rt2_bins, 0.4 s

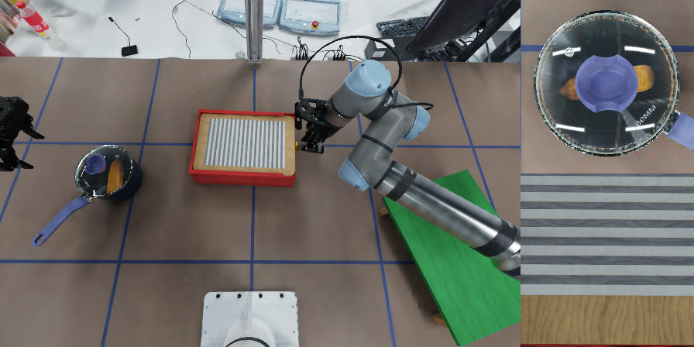R 553 -173 101, 3 25 -97, 100 -5 2, 29. L 456 530 238, 0 0 -100, -100 0 0, 76. Camera 188 -20 788, 36 -1 -93, 0 -100 1

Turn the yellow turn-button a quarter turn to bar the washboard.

0 128 113 140 130 130 128 169 128 128 128 128 128 128 33
